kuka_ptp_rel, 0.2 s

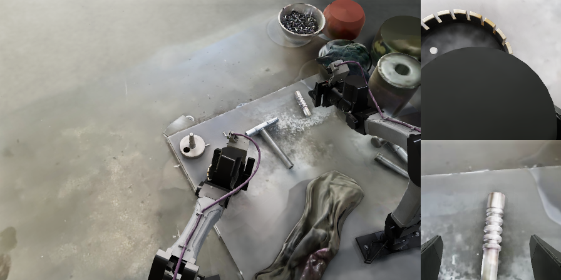R joints 7 103 65 19 -2 0, 525 -261 167, 94 14 -32, 15 -99 -1, 59. L joints -37 74 53 -18 -3 -3, 297 115 156, 65 -43 -62, -55 -84 1, 68. Camera -193 311 1219, 50 -13 -86, -24 -97 0

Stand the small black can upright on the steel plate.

R: PTP_REL {A1 0.05, A2 -0.04, A3 -0.06, A4 0.02, A5 0.40, A6 0.15}
R: GRIP(60.6)
L: PTP_REL {A1 -4.75, A2 0.18, A3 -0.95, A4 1.25, A5 -0.70, A6 -0.46}
L: GRIP(27.5)
